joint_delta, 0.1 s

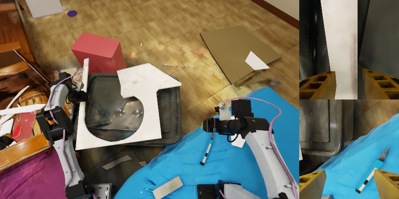R joints -5 77 61 -58 -18 1, 278 -281 166, 29 29 -91, -1 -95 -31, 66. L joints 17 149 129 -62 8 10, 513 446 9, 18 -9 -98, 11 -99 12, 35. Camera 49 7 878, 47 1 -88, 0 -100 -1

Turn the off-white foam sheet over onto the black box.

R516525510518470522501 L499483528441665460474
